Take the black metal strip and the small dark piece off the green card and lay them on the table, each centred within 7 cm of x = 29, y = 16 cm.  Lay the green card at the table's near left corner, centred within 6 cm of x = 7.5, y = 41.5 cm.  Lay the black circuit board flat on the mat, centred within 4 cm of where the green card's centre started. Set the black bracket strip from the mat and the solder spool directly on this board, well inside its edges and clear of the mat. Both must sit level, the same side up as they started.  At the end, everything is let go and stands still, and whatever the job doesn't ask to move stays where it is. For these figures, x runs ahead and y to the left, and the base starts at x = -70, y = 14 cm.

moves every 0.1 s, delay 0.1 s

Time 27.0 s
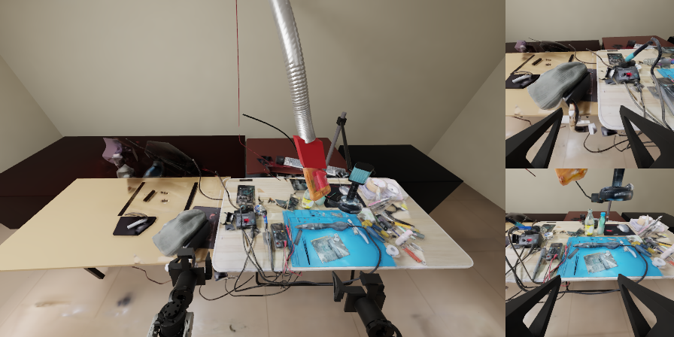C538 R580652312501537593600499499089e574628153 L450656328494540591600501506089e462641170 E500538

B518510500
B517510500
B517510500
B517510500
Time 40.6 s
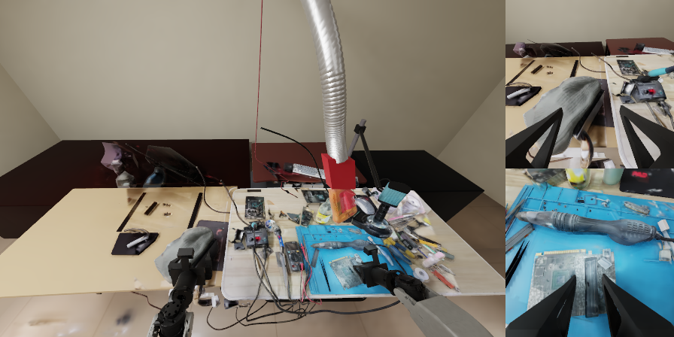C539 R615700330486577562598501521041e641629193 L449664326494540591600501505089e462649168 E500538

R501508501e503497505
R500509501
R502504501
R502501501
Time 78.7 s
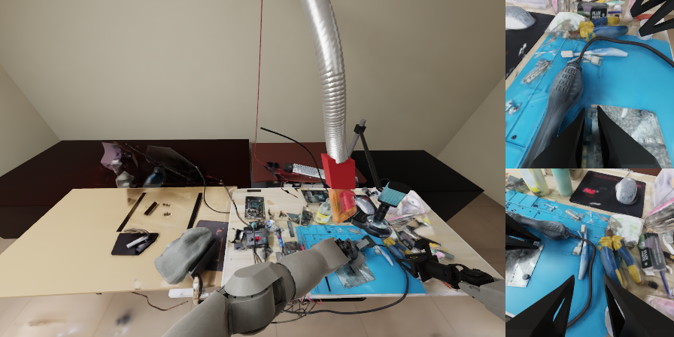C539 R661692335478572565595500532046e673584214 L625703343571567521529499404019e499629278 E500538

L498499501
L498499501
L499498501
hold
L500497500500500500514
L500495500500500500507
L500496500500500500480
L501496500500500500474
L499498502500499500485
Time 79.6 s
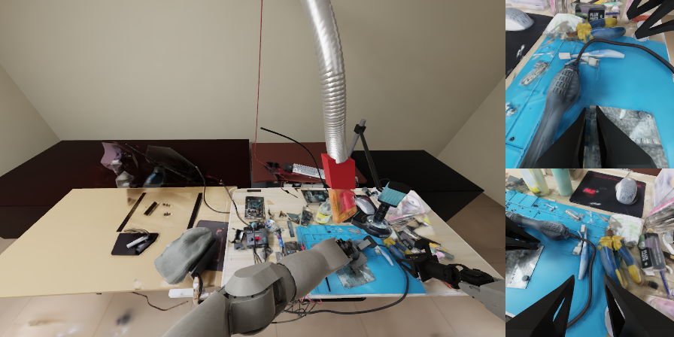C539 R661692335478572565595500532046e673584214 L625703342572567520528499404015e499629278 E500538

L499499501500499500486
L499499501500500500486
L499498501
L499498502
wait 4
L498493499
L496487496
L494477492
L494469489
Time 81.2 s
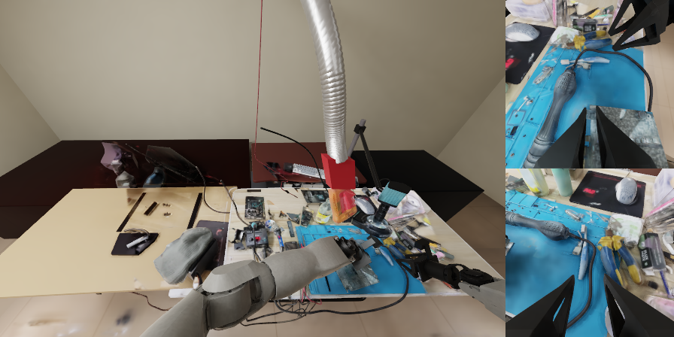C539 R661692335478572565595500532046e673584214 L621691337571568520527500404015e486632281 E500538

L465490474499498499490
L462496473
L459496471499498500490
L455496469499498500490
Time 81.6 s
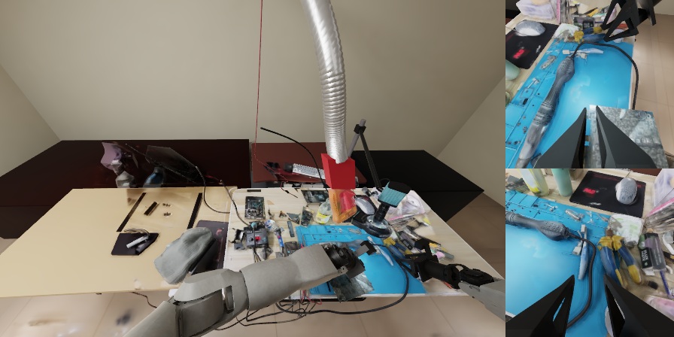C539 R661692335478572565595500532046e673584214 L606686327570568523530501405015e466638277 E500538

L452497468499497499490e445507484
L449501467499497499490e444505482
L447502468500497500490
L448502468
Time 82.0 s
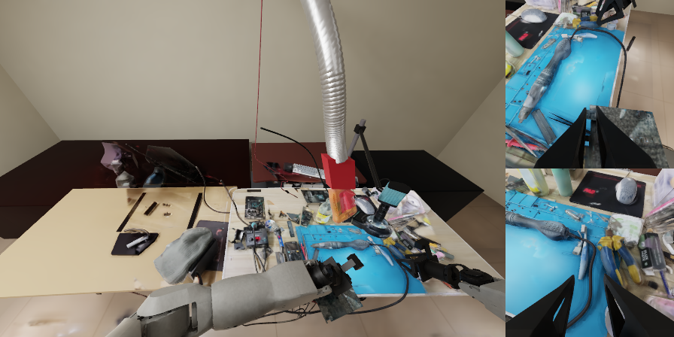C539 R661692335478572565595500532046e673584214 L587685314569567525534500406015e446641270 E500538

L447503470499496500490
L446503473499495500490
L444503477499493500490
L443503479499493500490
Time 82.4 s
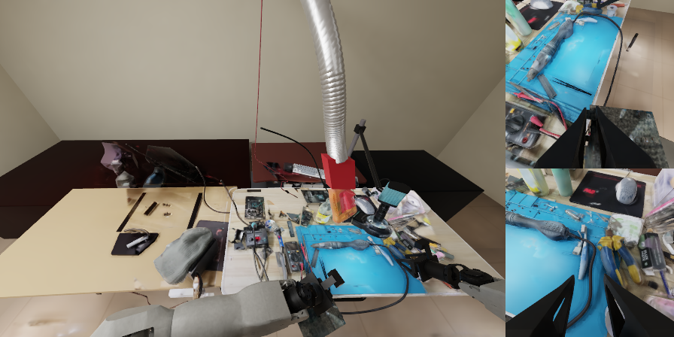C539 R661692335478572565595500532046e673584214 L567687303567568529539500408015e426642258 E500538

L442502484500491500490e449487469
L441503487500490500490
L441503491499489500490
L440504494499487500490
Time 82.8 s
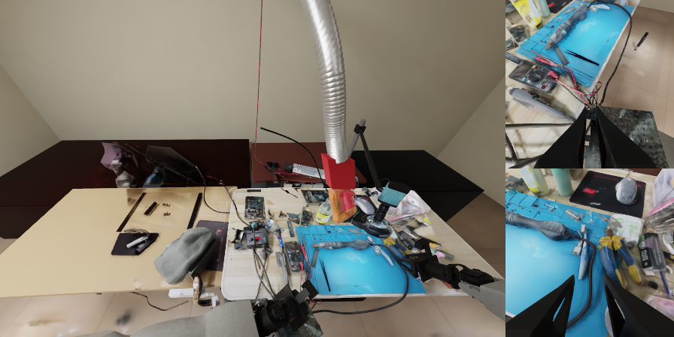C539 R661692335478572565595500532046e673584214 L544689297563568538551501414015e407637245 E500538

L440503499499486500490
L441504502499485500490
L442504507499484500490
L442504510499483500490
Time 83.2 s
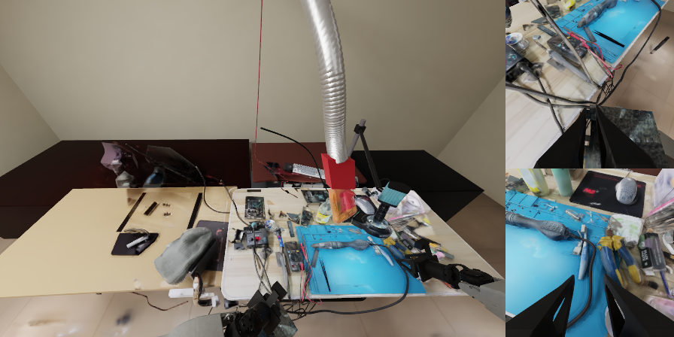C539 R661692335478572565595500532046e673584214 L520690298554568550568501426015e392630233 E500538

L444503513498483500490
L445503517499482500490
L449502522500482500490
L453501526500482500490
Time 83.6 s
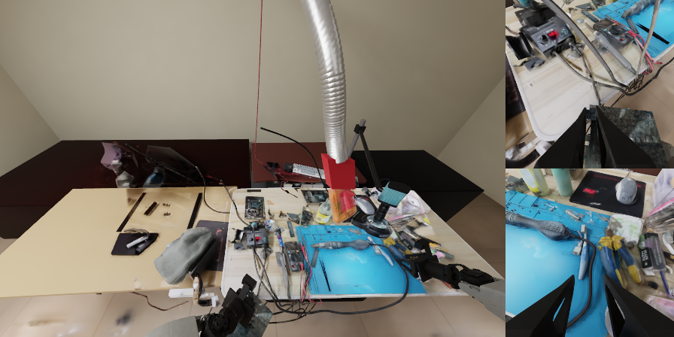C539 R661692335478572565595500532046e673584214 L497692305539569561584500446015e384623225 E500538

L463501529499483500490e499498492
L472499533500485500490e505505496
L484499535501487499490
L495498536501488498490
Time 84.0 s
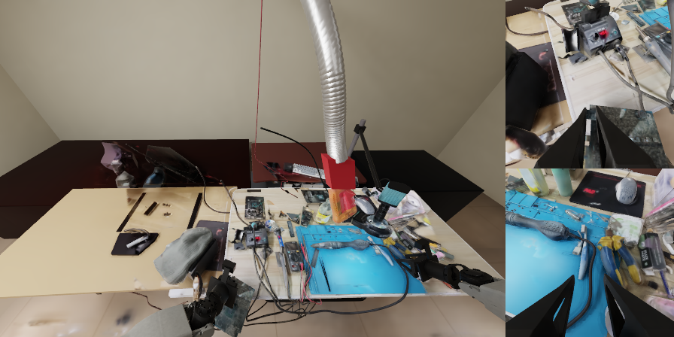C539 R661692335478572565595500532046e673584214 L480692317522569569594502467015e382622223 E500538

L502496540501488498490
L504495542501489498490
L505495542502491498490
L504498537502492498490e527521508
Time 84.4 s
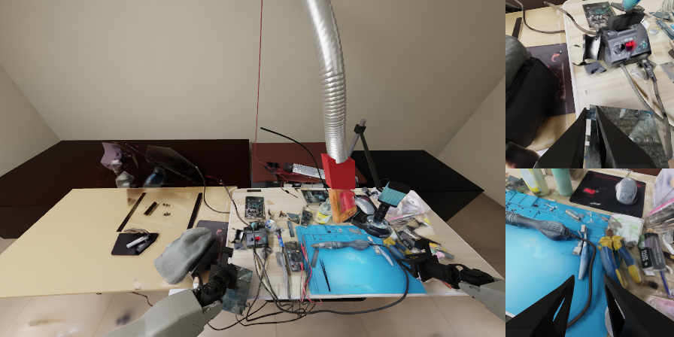C539 R661692335478572565595500532046e673584214 L478694331512569571598501482015e389628227 E500538

L504504523501494499490e522518501
L505509512501496499490
L507516499
L506516498
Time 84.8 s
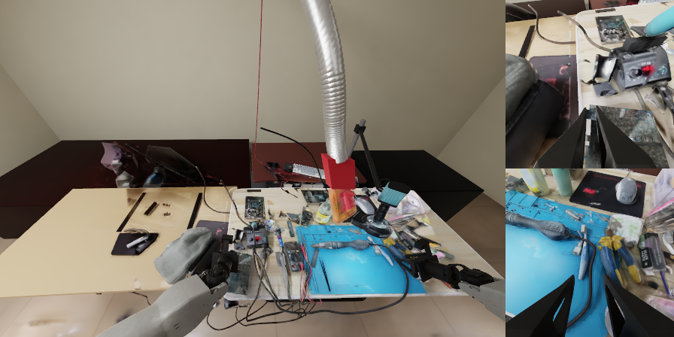C539 R661692335478572565595500532046e673584214 L476693342506566575600502491015e395634230 E500538

L504507500
L504500501
L504496502e504502497
L504496502e504502497
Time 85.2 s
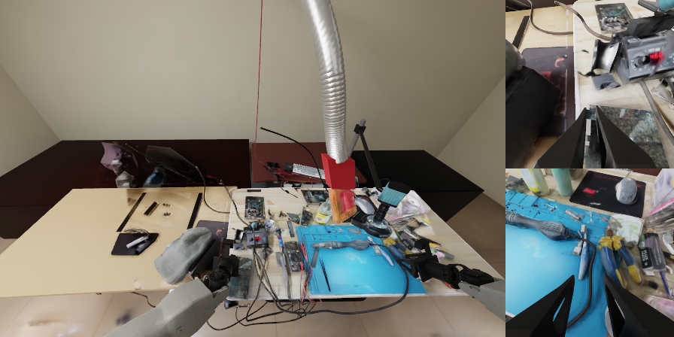C539 R661692335478572565595500532046e673584214 L477700340506568573600502491015e397635229 E500538

L504497500
L505498499
L503498500
L502498500
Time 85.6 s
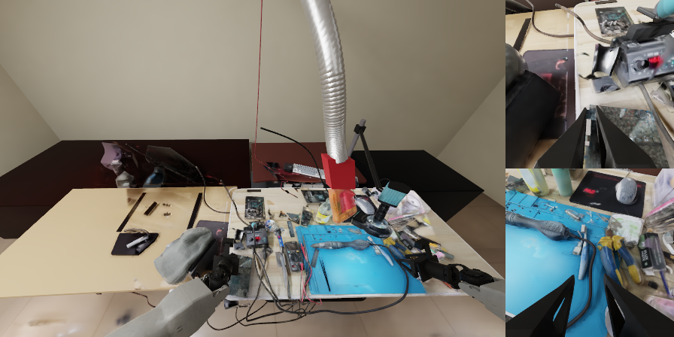C539 R661692335478572565595500532046e673584214 L477699341506567574600501491015e398635229 E500538

L501498500
L501498500
L501498500
L500498500
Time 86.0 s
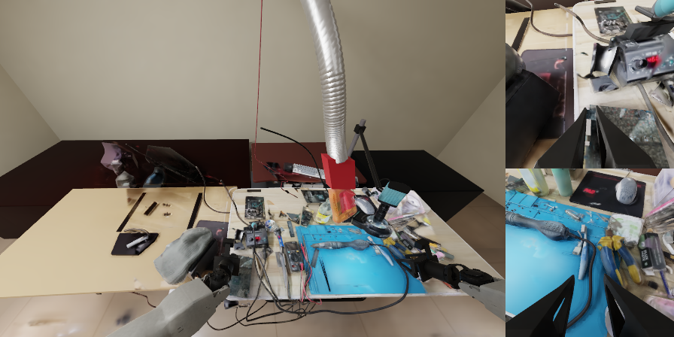C539 R661692335478572565595500532046e673584214 L477699341506567574600501491015e398636228 E500538

L500498500
hold
L501501501
L502503501499500499490
L502506501
L501509501
L500510501
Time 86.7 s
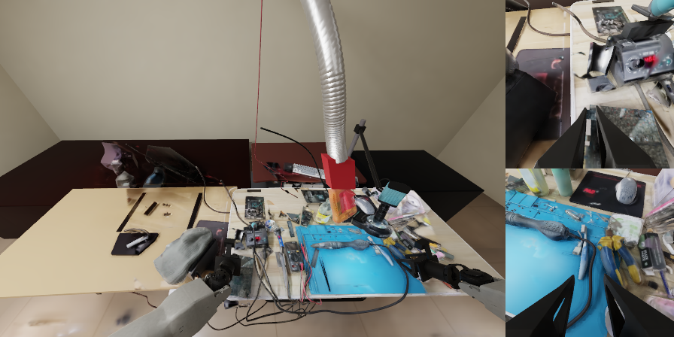C539 R661692335478572565595500532046e673584214 L479700341507567574600500490015e399636228 E500538

L500509501e507505494
L500504501500500499514e506504494
L501503498500500499514
L499501499500500500512
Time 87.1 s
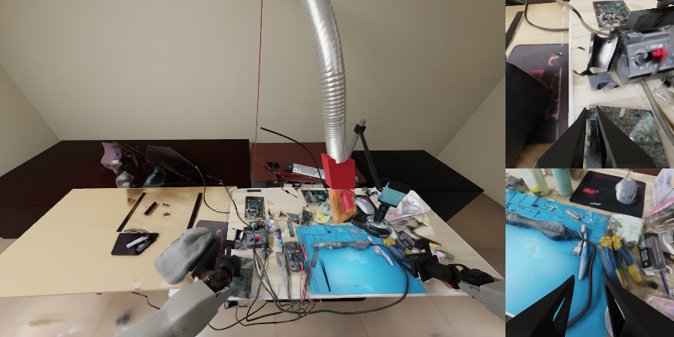C539 R661692335478572565595500532046e673584214 L479703341508567574600499490020e401638227 E500538

L498500500
L498500500
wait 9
L500498500
hold
hold
hold
hold
hold
L500492501
L500485501
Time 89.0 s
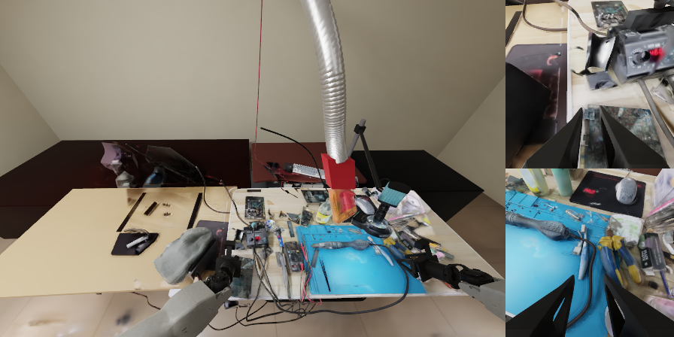C539 R661692335478572565595500532046e673584214 L479703341508567574599499490027e401638227 E500538

L500474503500500500533
L501468504500500500533
L498470510499500500520
L499474515498500500500e506502504
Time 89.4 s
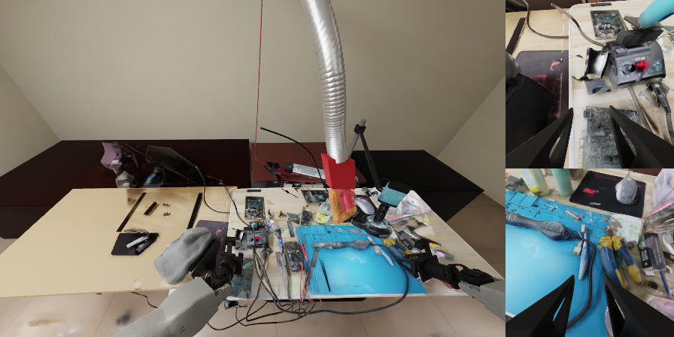C539 R661692335478572565595500532046e673584214 L480695341508568573599498490057e400638228 E500538

L501477529497499501500e516507513
L503480537496498501500
L512486543493499500500
L509486551493498500500
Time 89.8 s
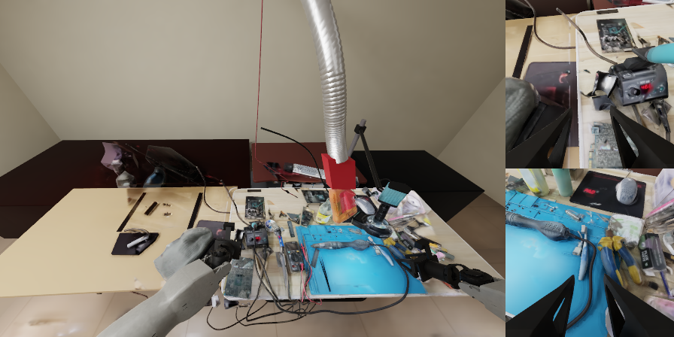C539 R661692335478572565595500532046e673584214 L478688350505572570600500492059e403639232 E500538

L507486558494497501500e536505545
L509487560494497501500e537501548
L516493554494499500500
L519494551494500500500
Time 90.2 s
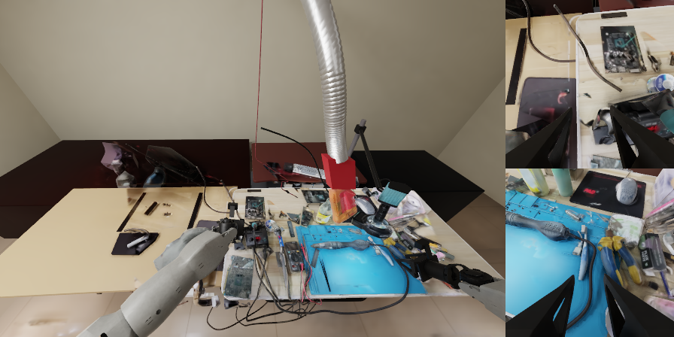C539 R661692335478572565595500532046e673584214 L479686373502580560600501496059e417641251 E500538

L522497548495500500500
L527499547495500500500
L535502546495501500500e540478552
L540504547495501500500e544473554
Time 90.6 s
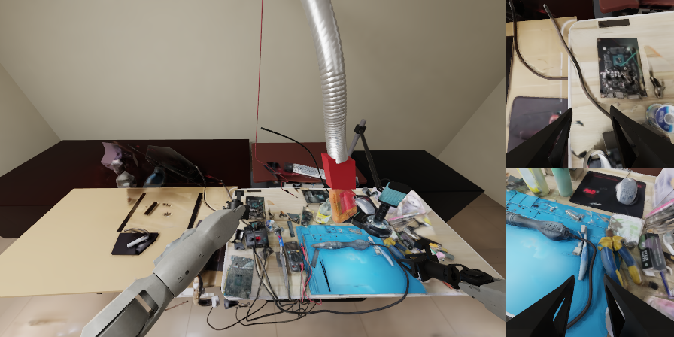C539 R661692335478572565595500532046e673584214 L486688391501585553600501497059e430637268 E500538

L534506544496501500500e542472548
L529506541497500500500e543473542
L520504528
L513507515499500500500
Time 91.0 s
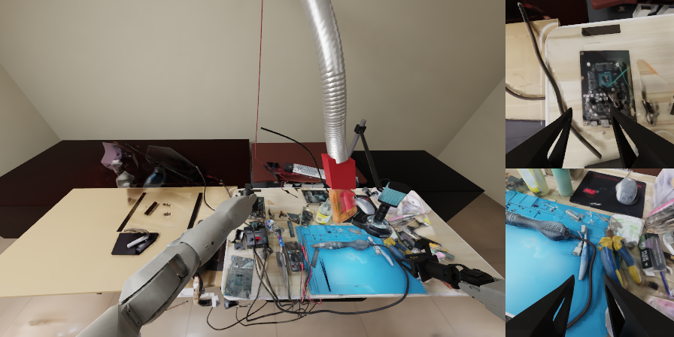C539 R661692335478572565595500532046e673584214 L497693406502587548600500496059e444630284 E500538

L507511506
L500519500
L500511499e500495504
L499502500e497494504
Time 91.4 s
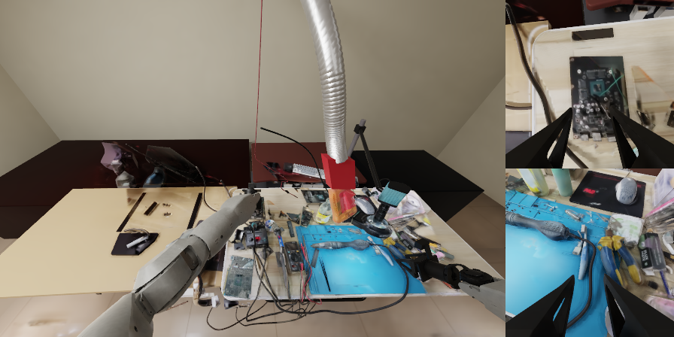C539 R661692335478572565595500532046e673584214 L500697408502588548600500495059e449627288 E500538

L499498501
L498492505
L498493505
L498496502
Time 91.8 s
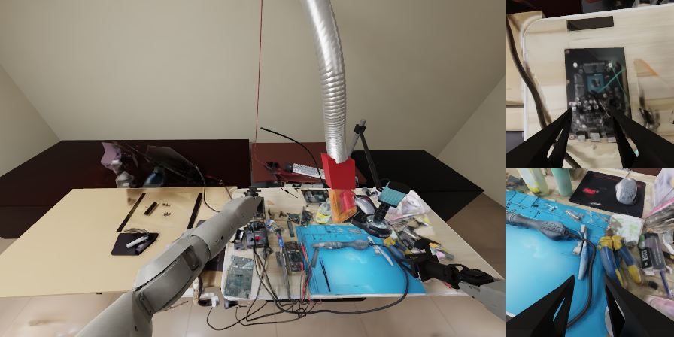C539 R661692335478572565595500532046e673584214 L501700407503588547600500495059e449627288 E500538

L498497501
L499498501
hold
L501498500
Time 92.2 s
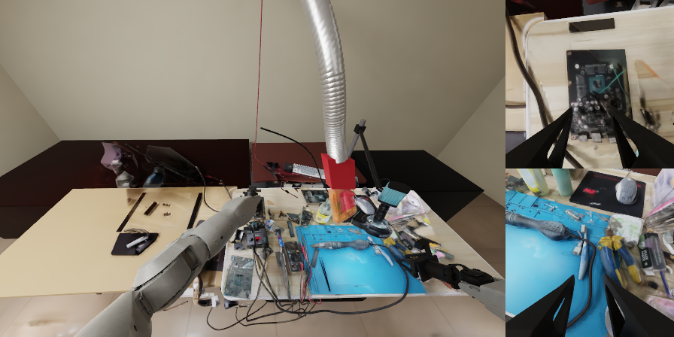C539 R661692335478572565595500532046e673584214 L501699407503588547600500495059e449627288 E500538

L501498500
hold
L498501501
L497503503
L497506503
L497508503
L499510500
L503510499e502495504
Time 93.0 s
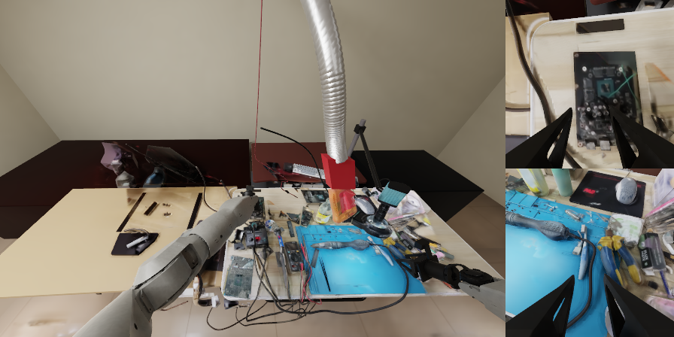C539 R661692335478572565595500532046e673584214 L497702409502588548600500496059e449626289 E500538

L504505499e501495504
hold
hold
hold
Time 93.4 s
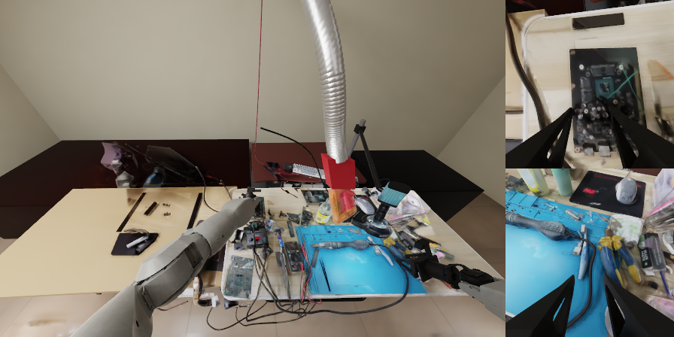C539 R661692335478572565595500532046e673584214 L498704409501588548600501495059e450625290 E500538

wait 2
L503500499
L505499499
L505498499500501500460
L504498499500501500460
L502498500500500500460
L501499500500500500460
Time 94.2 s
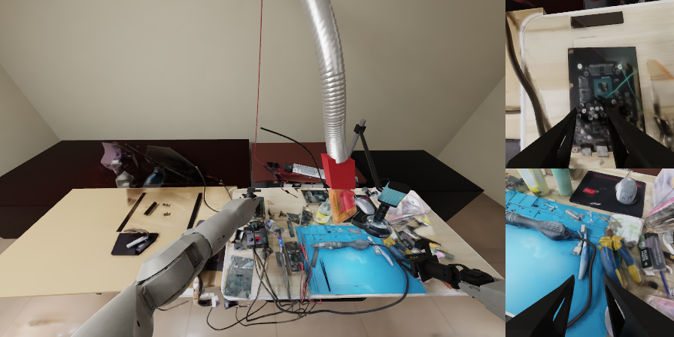C539 R661692335478572565595500532046e673584214 L499704409502588548600501495045e450625290 E500538

L502499500500500500460
L502499499500500500460
hold
L501498500
L501498501
L501498500
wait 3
L499494500
L499490500
L500483501
L500478502
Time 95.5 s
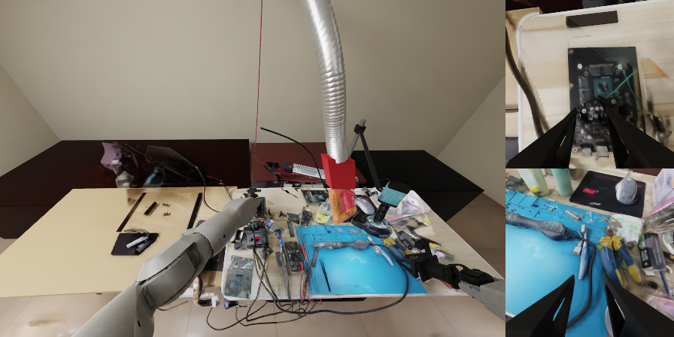C539 R661692335478572565595500532046e673584214 L501703408502588547600500494045e450625290 E500538

L496476503
L495475503
L496479502e485490505
L498483502e486489506
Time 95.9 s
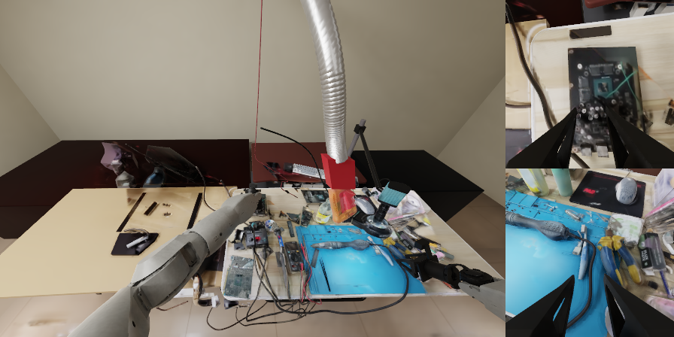C539 R661692335478572565595500532046e673584214 L501695407503588547600500495045e447625290 E500538

L495487505
L494491506
L496494504
L497495503
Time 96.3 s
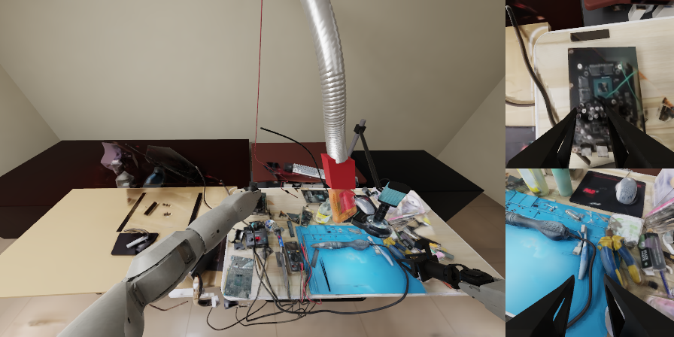C539 R661692335478572565595500532046e673584214 L501693407503588547600500494045e445623291 E500538

L497495502
L497495503
L498496503
L499497502
L499497501
